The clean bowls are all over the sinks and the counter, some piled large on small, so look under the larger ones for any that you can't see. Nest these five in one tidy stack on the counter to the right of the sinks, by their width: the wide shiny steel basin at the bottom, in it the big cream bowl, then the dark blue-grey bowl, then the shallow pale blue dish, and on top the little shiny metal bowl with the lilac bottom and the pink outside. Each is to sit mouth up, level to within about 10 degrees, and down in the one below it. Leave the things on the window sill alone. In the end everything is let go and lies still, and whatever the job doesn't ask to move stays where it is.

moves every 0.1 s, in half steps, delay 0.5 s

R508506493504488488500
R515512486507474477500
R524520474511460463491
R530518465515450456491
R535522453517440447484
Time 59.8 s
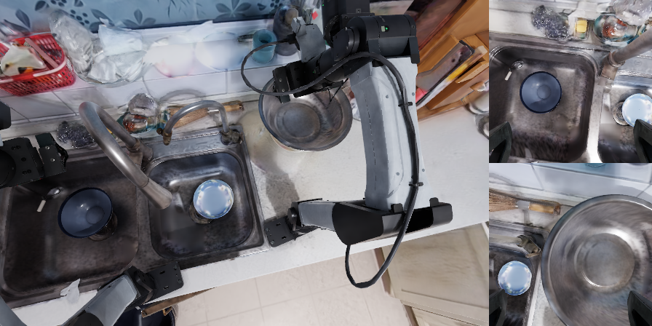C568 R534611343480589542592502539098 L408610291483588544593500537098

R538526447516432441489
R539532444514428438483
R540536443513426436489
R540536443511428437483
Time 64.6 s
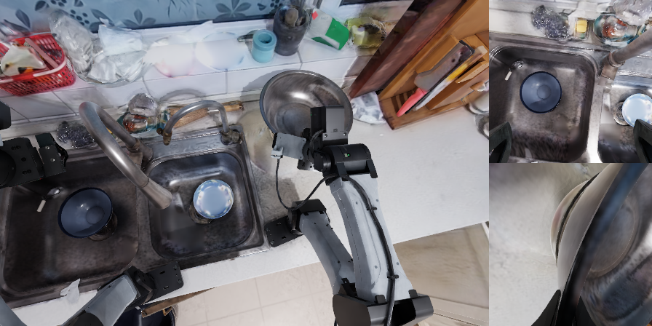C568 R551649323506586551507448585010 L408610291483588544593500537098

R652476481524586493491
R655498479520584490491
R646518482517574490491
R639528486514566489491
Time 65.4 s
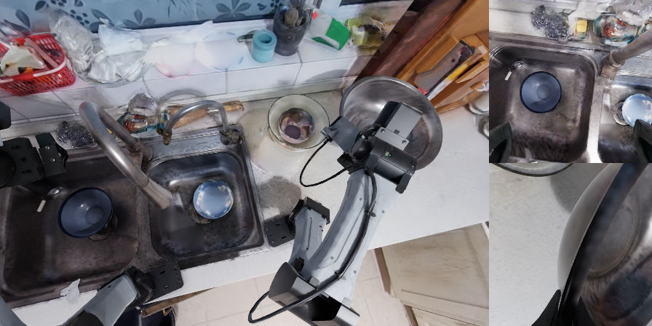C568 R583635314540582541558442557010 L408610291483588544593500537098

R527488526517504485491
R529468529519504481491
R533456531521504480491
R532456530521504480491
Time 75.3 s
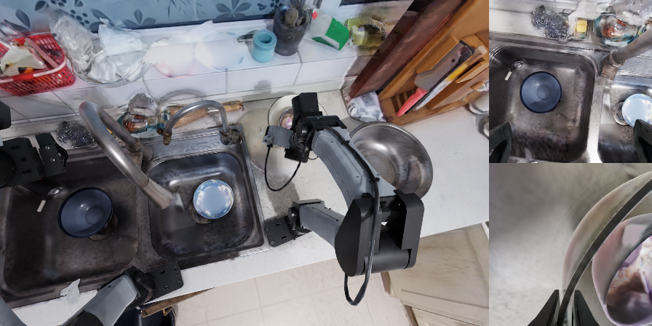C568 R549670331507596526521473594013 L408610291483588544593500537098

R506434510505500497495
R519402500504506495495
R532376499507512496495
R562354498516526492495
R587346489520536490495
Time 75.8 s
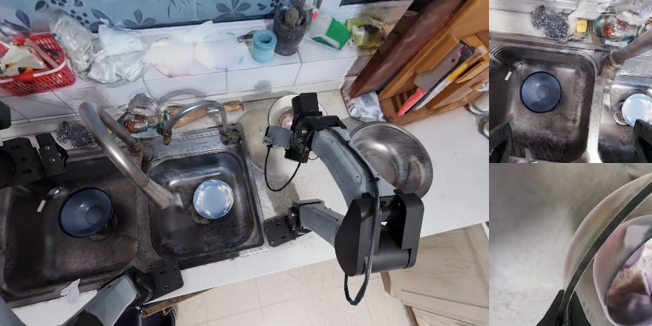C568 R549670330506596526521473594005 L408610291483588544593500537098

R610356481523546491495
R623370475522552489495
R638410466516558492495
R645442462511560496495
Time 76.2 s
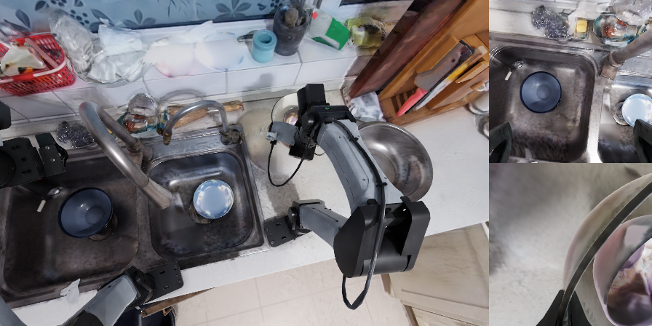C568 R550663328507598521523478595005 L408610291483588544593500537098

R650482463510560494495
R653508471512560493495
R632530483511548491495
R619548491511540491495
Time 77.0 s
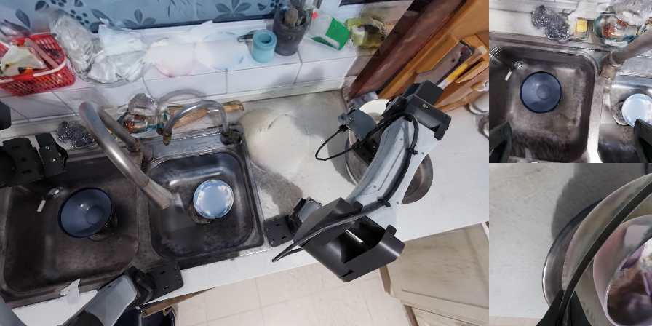C568 R591642315522596516578473557005 L408610291483588544593500537098

R522508517508500490495
R526492519509500488495
R529482520511500487495
R529480520511500487495
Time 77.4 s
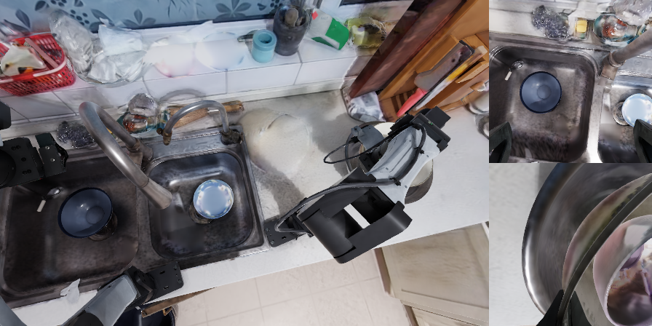C568 R599656310520597509586478545005 L408610291483588544593500537098

R525480518509500488495
R524482516509500488495
R524482516509500488495
R524482516509500488495
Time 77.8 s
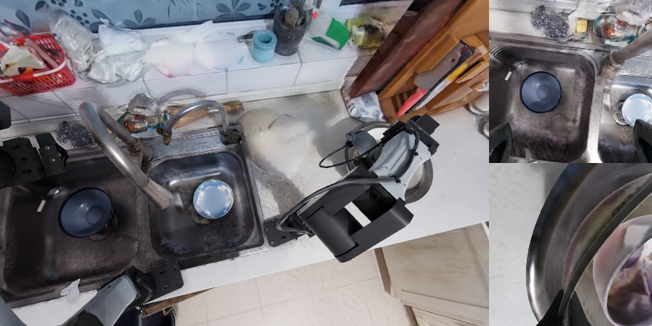C568 R598661309519598508587480545005 L408610291483588544593500537098

R533486520510502482495 L489514502506490494500
R542490524512506477495 L481526504513478490500
R543502525510506473495 L470558497513466483494
R543508525510508473495 L461570489515454479494
R537508519506508475495 L448592480518444475485
R532506518505506481495 L443608476518438473488
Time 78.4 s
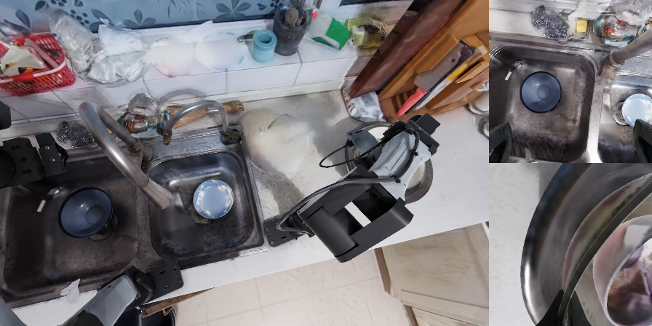C568 R599661310520598509587478545005 L408610291483588544593500537098

R507514500497504495495 L439626472517434471482
R483526484491502508495 L437630473516432469487
R485518486492502507519 L435630474518432473482
R487512487491502505519 L434630472519430474488
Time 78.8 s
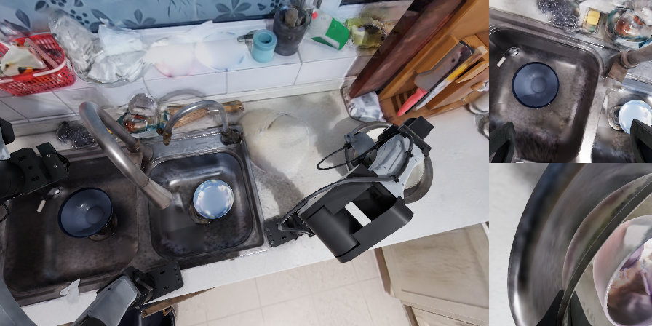C568 R600665311523597510586475544005 L404622288484590541585492552090

R477488481492502507515 L437634470518432475482
R465462477490502511500 L440636466518432475487
R475442485491494517500 L439632464516432476482
R489428497493488523500 L440632462516432476488
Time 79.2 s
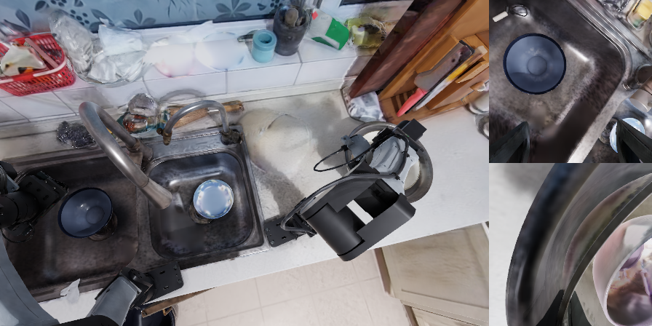C568 R600668310523597508586476544007 L396646280486592536560479577067

R514450508490486527505 L448620464513440478493
R530476510487486533505 L455610464510446482500
R527498510485488530506 L468592477509460488500
R522502505489492525500 L480582486506470491500
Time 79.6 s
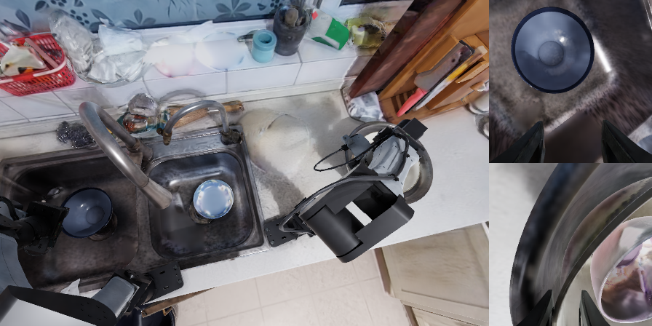C568 R599665310523597508586476544023 L389670271489593534524469592044

R499500498493494519500 L498564497505484492500
R486500492495496515500 L509554499503492489500
R477504488495496515500 L510532501502496492500
R475506489495498515500 L507518500501496495500
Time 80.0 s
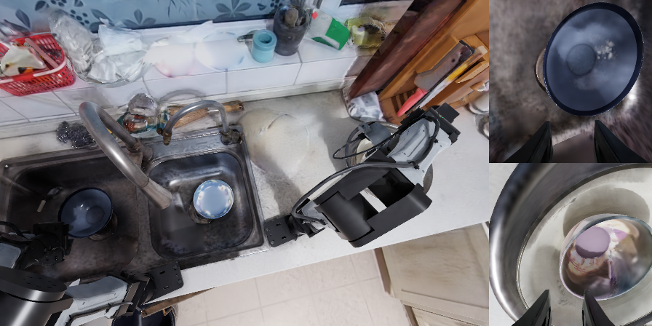C568 R607656314518598508586481548028 L384691263492594532491467594035

R477504488494498513500 L507506500502496496500
R477504488494498513500 L509506499501496495500
R478504490494498513500 L512506497500496493500
R479504489494498513500 L515506498500498493500
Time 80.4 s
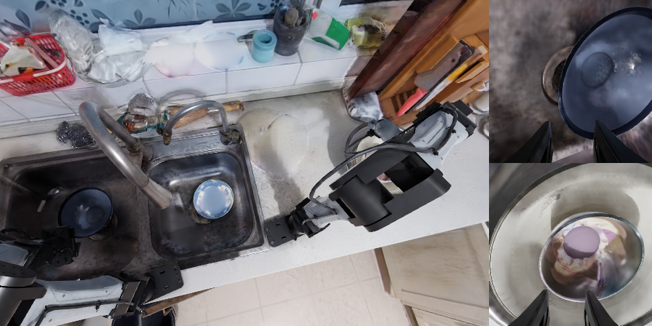C568 R611655316514599507585484550031 L383701262493594532482467593035

R479504489494498513500 L515506498500498493500
R479504489494500513500 L515506498500498493500
R480504491496500512500 L515506498500498493500
R480504491496500512500 L515506498500498493500
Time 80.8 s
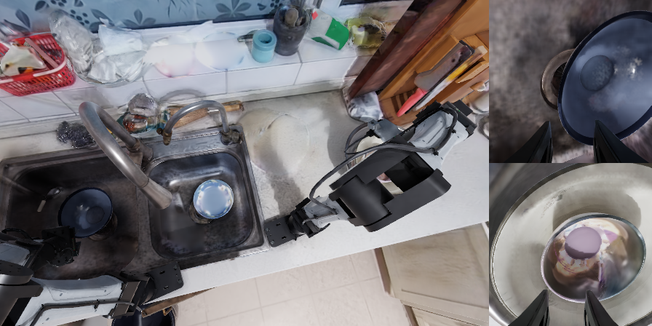C568 R611655316514599507585485550031 L382702262492594533482466592035

R480504491496500512500 L515506498500498493500
R480504491496500512500 L515506498500498493500
R480504491496500512500 L512506497500498493500
R483504491495500510500 L511504498
R487504494496500509500 L508504498
R492502495497500507500 L505502497
R496500498 L505504497
R496500498 L505504497
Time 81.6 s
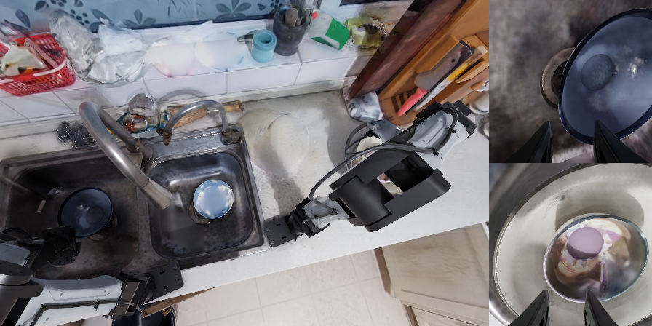C568 R610656315512599507585486550031 L382702262492594533481466592035

L505502497
R496502498 L505502497
L505502497
L503502498
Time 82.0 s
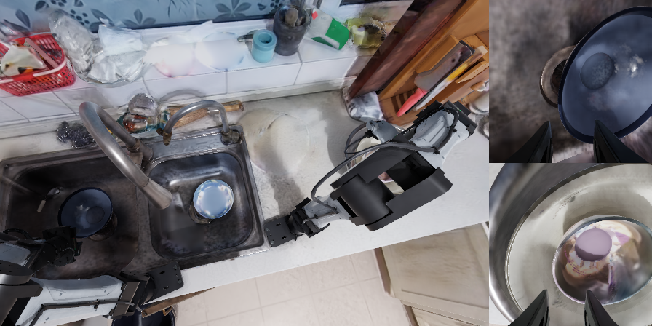C568 R608656315509599505586490551031 L383702263493594533481466592035

L503502498
L503502498
L503502498
L503502498
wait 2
R505508501504498495495 L491514501502500503500
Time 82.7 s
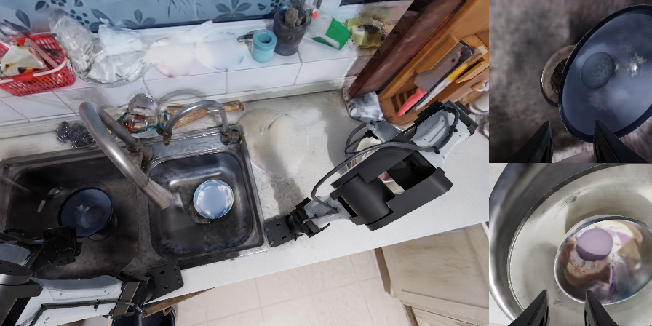C568 R608656315508600505586491551031 L383702262493594533480466592035

R511516503507498489495 L477526505502498508500
R508536502507498489493 L476552507502498508495
R504550500508498490495 L471566513502498511495
R505558501506498491500 L479562515500500507495
R508562502506500494500 L485550514500502504500
R504550502504500495500 L479522512500502507500
R500540500502500499500 L475506513501502509500
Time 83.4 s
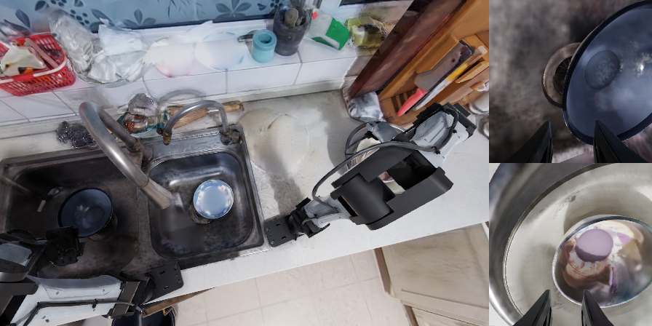C568 R608658314508600505586490551025 L384706262495594533480467592034

R500526500 L474496511502502511500
R500516500 L476496510501502509500
R500510500502500499478 L479496508500502507471
R497510499500498500478 L482496509500502507471
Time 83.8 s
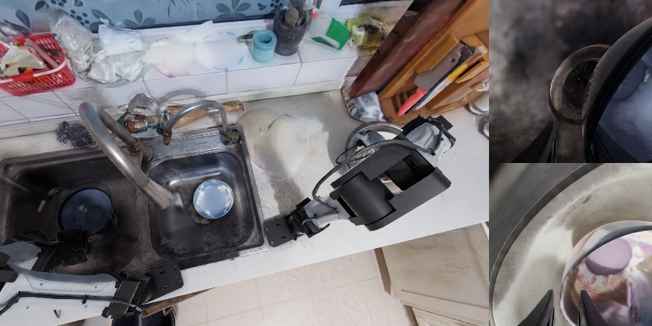C568 R607668313508600506586490551022 L385716262497595532477468592029

R496510498500498500493 L483498506499502505489
R496510498500500500494 L485500502497500507500
R496510498500500500494 L487500501497500507495
R496510498500500500494 L487500501496500505495
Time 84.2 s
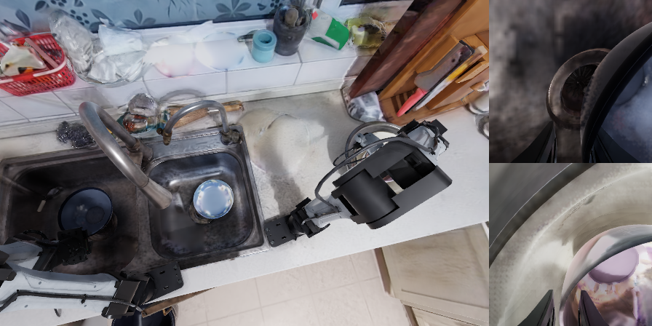C568 R608670313508599506586490550015 L384717263496594533478467592020

R491480494498500501494 L489470513502504503495
R488450491 L492438521510508501495
R478412490495496503494 L508404516509520499495
R475380494497492502494 L517374513510530501495
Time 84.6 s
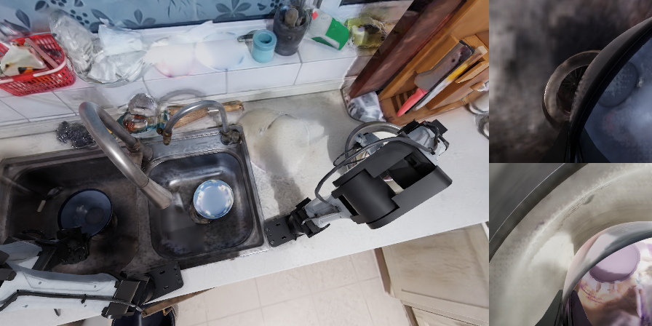C568 R608671313509599506586489551006 L383717264495594534478466591005

R461354505501476495494 L538348510518550506495
R439346511504464491494 L567338506521566504495
R404372530505448490494 L592336501523574500495
R385400546507440489494 L608336498524576493495
R363452555505438492494 L612338496524574493495
R355488557502442496494 L610336497525572494495
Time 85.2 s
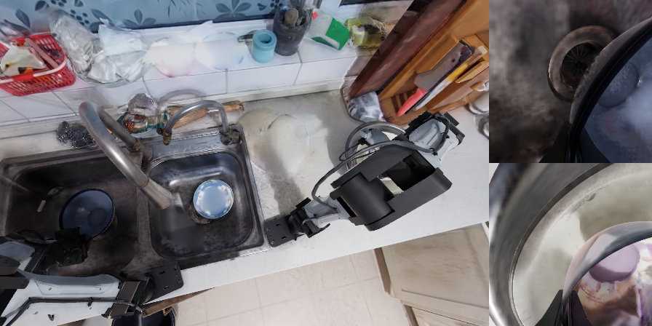C568 R606660313506600504585493552006 L388707262502595532483469594005

R366528560505442497494 L618350506525570499495
R379558559505446497494 L629366513523568500495
R410580548505454497494 L636410532518566499495
R431586549507460496494 L641446548511566498495
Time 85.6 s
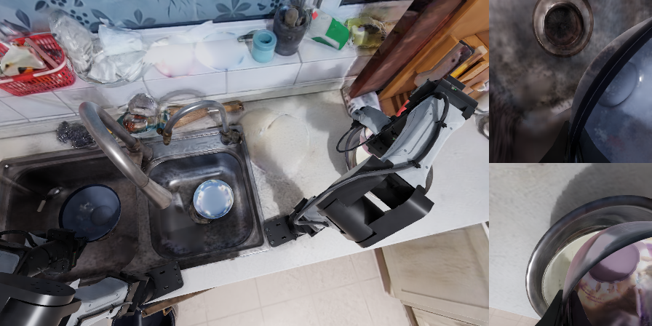C568 R592642320509599511567486573006 L399685259511594533513465593005

R462584537507476496494 L627474563509562499495
R479580527505486497494 L611494568507554500495
R492560514505494497494 L593500558503542498495
R497546507503496498494 L580502555504534500495
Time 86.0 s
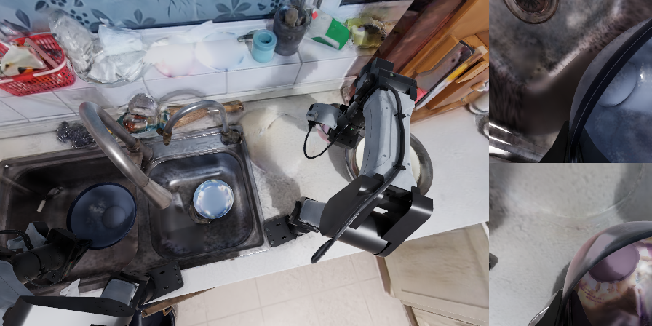C568 R570646327503600509538490592006 L410668257518593533538463585005

R498524508 L567500546504526500495
R499510510505498497494 L560502541504524500495
R500500512507498496494 L549498531504520500495
R500498512505498497494 L542496526506518499495
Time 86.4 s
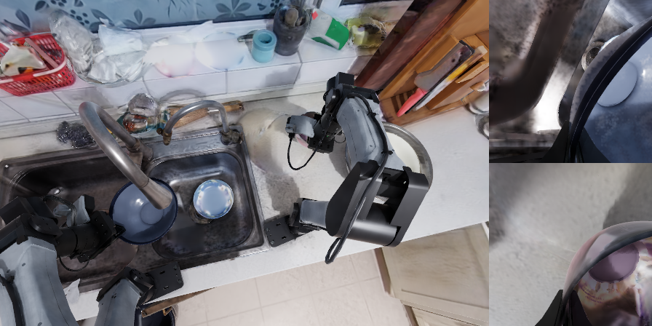C568 R561662329501600506523494597006 L431664265529593523569463562005

R501498509505498497494 L525492522508510498495
R500498507 L514490520510504497495
R500498507 L509488518510500497495
R500498507 L508486516510500497495
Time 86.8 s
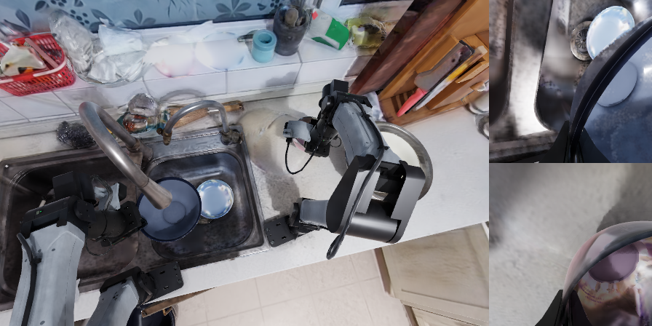C568 R560667329501600504522495597006 L443666270532594513582466547005

R501498506 L508486516511500496495
R501498506 L508486516511502496495
R501498506 L508486516511502496495
R501498506 L509484515511502496495
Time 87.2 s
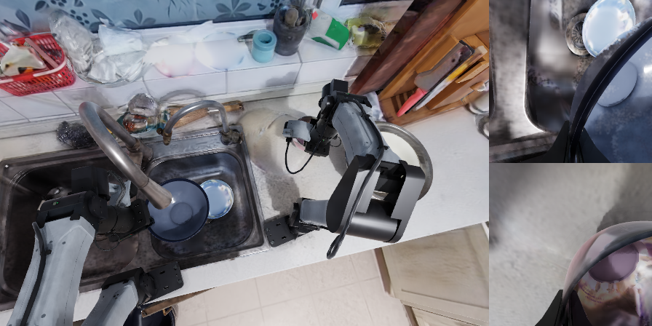C568 R560667329501600505522495597006 L448667271532594508585467541005

R501498506 L509484515511502496495
R500498504 L509484515511502496495
L508484516511502496495
L508484516511502496495
R501496502 L508484516511502496495
R503496501 L509484515511502496495
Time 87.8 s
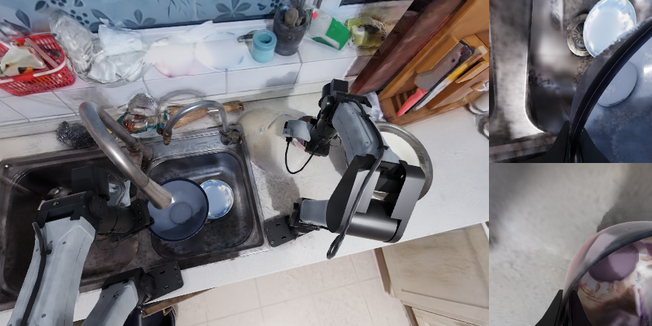C568 R560667330501600506522494597006 L447668271532594508585468542005

R503496501 L508484516511502496495
R503496501 L508484516511502496495
R503496501 L508484516511502496495
R503496501 L509484515511502496495
R503496501 L508484516511502496495
R503496501 L509484515511502496495
L509484515511502496495
L508486516511502496495
L508484516511502496495
L509484515510502494495
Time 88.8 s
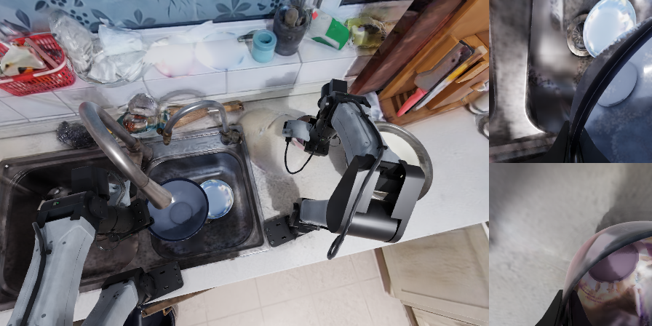C568 R560668330501600506521494597006 L447668271532594509585468542005

L509484515509502495495
L509484515509502495495
R498504504504504502494 L508484514509502495495
R498508508508506505494 L508484514509502495495
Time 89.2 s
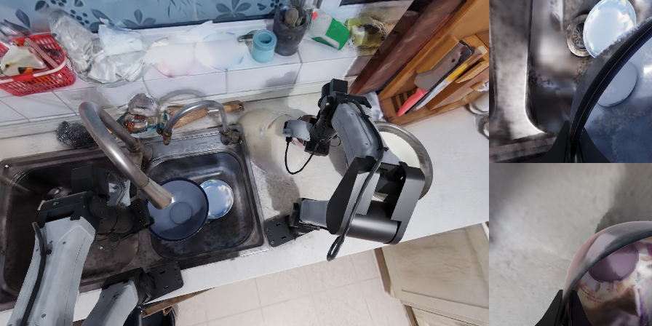C568 R560667330502600507521493597006 L447668271532594509585468542005

R497518507509510506494 L509484515509502495495
R496524505510512508494 L509484515509502495495
R496524500507512508494 L509484515509502495495
R496520498505512509494 L508484514509502495495
R496514493500510507494 L509484515509502495495
R494510490497508507494 L508486514509502495495
R493506492497506507526 L508486514509502495495
R494504494497506507526 L508484514509502495495
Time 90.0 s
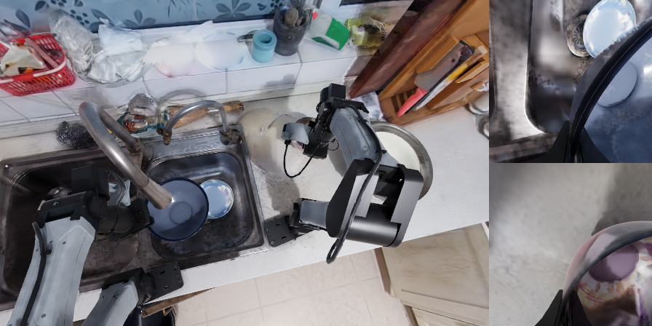C568 R560670329502600508522491597006 L447668271532594509585468542005

R495504496499506505520 L508486514509502495495
R494506494497506507500 L508484514509502495495
R494506494497506507500 L508486514509502495495
R493506492497506507500 L508486514509502495495
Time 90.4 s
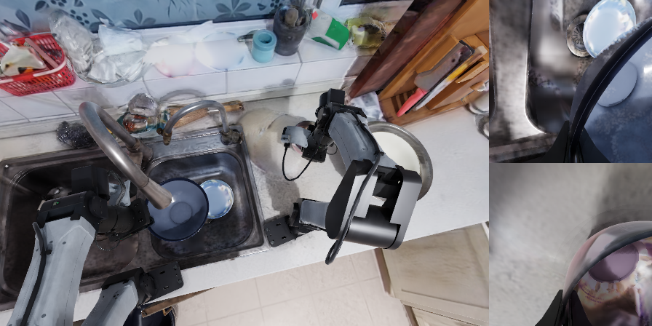C568 R560673328501600508525492597006 L447668271532594509585468542005

R491484477491506508500 L508484514509502495495
R487462463484506508500 L508486514509502495495
R468442454486500504500 L508486514509502495495
R448432452491494501500 L508486514509502495495
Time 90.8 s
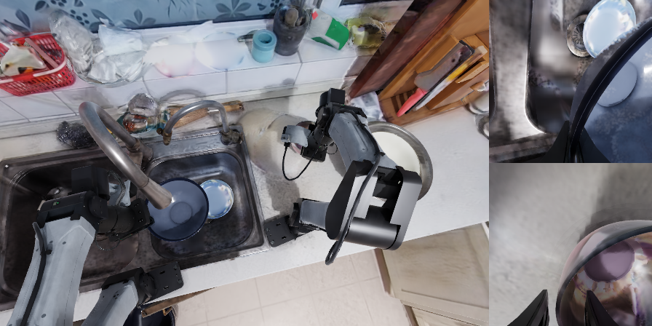C568 R560672328501600510525490596031 L447668271532594509585468542005

R415452430493480497500 L508486514509502495495
R400474408492474495500 L508486514509502495495
R396488401492470495500 L508486514509502495495
R404498399492472495500 L506486513510502497495
R406490414498474497500 L503488512508502498495
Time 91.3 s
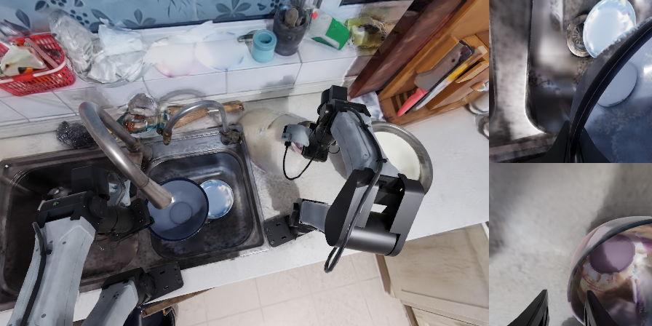C568 R560668326501600508525492597031 L447668271532594509585468542005

R407482428503474498500 L502490511507502500495
R407482430504476500500 L501490509507502500495
R407480435507476500500 L501490509507502500495
R393476431512472504500 L501490509507500500495
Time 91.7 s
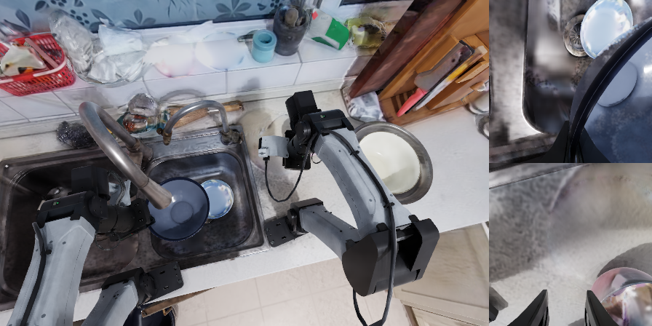C568 R539660316499599513499487599031 L448667272533594509584466541005

R381476427514468508500 L501492509
R379476419515466510500 L501492509
R378476415515466510500 L501492509
R389480420515470510500 L500492507
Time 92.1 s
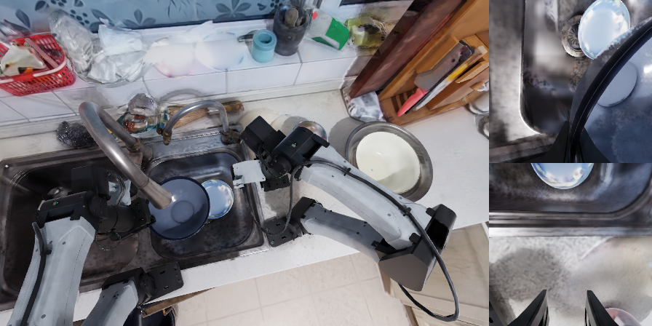C568 R521658302494599515471484594031 L448667272534594510584465541005

R398484424514472508500 L500492507
R416490438511480507500 L500492507
R426490447510482508500 L501492506
R443494460508488505500 L500492507
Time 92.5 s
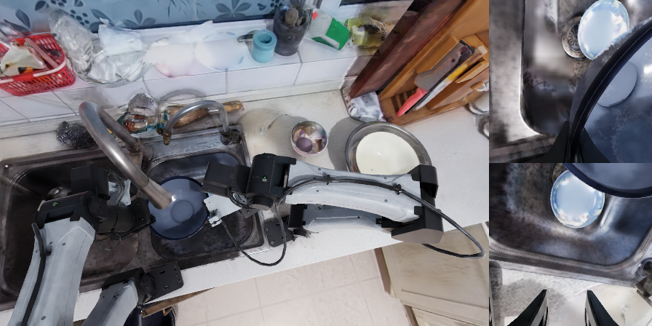C568 R504655287488598518445478581031 L448667272533594511584465541005

R454496467505492504500 L500492507
R470498481 L500494507
R481500493 L501494506
R487498501 L500494507
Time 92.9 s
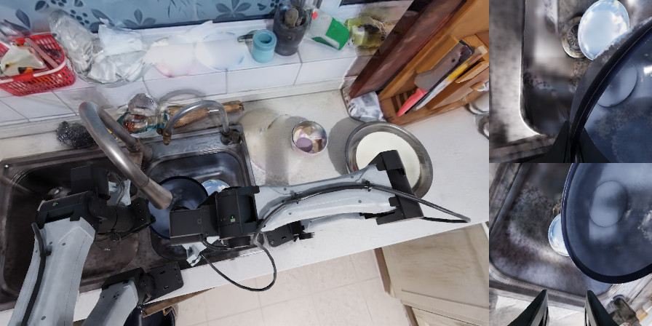C568 R489653273481596520430472566031 L448667272533594511584465541005

R488498503 L500494507
R487498501 L500494507
R487500501 L500494507
R487500501 L500494507
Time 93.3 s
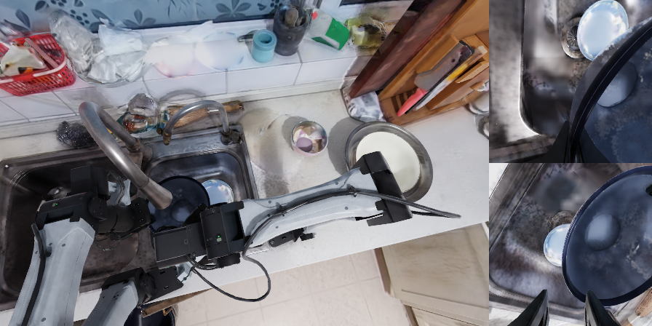C568 R484652268478595521426470560031 L448667272533594511584465541005

R489500502 L501494506
R489500502 L500496504
R489500502
R489500502
R489500502
R489500502
R493500500
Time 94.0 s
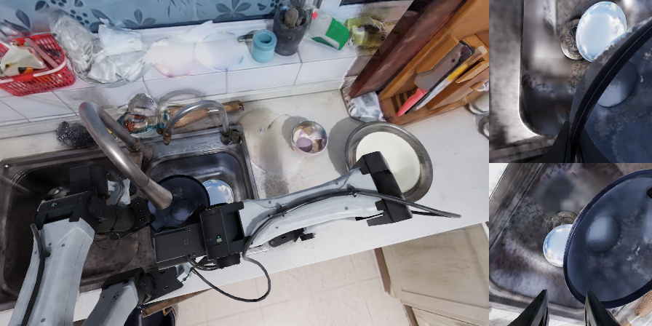C568 R484652268478595521426470560031 L448666273534593512584464540005

R496500500
hold
hold
R487510498502500503500
R477520497502500508500
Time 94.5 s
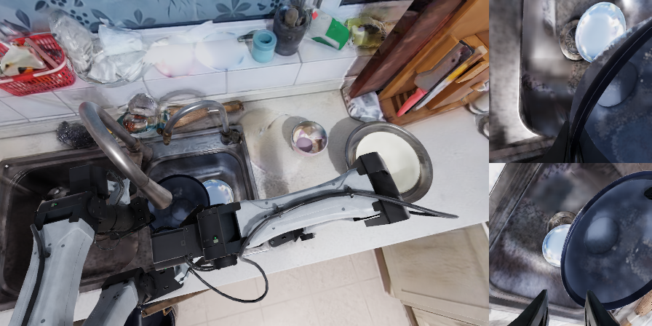C568 R483652268478595522427469561031 L448666273534593512584464540005

R474538499502498508500
R478554502503498505500
R488568507
R491570512506498499500
